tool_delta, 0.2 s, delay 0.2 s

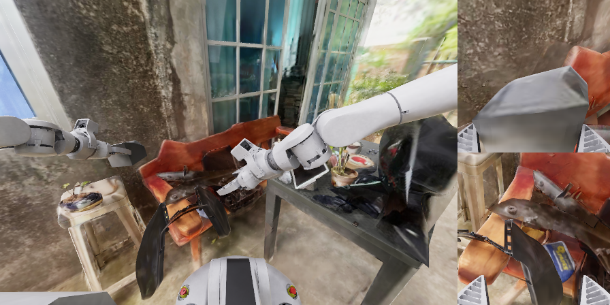R -9 384 507, -52 68 51, 56 -18 81, 91. L -507 331 667, -8 55 83, 99 0 10, 98. Base. Camera 548, -1 45 89, 100 2 0

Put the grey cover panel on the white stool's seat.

R503492522493509498500 L495454496507501496489 B500500500
